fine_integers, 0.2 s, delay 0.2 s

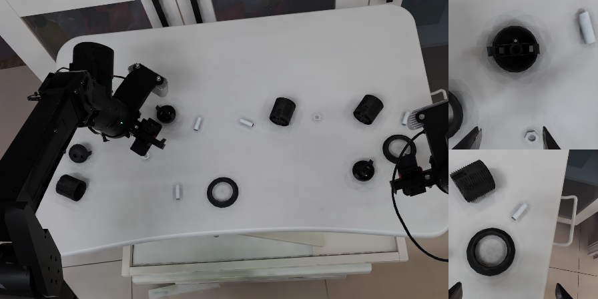R 338 -193 69, 66 14 -74, 28 -96 7, 67. L 392 291 43, 22 -13 -97, -53 -85 -1, 48. Camera 0 11 849, 40 14 -90, 5 -99 -13
33794,-19281,6949,-28624,-4557,-11167,6703,39221,29110,4320,29388,-8426,3838,4805

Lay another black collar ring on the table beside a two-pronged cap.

34868,-17671,5845,-29261,-6255,-7723,5878,41252,32434,4314,30438,-4704,3926,6895
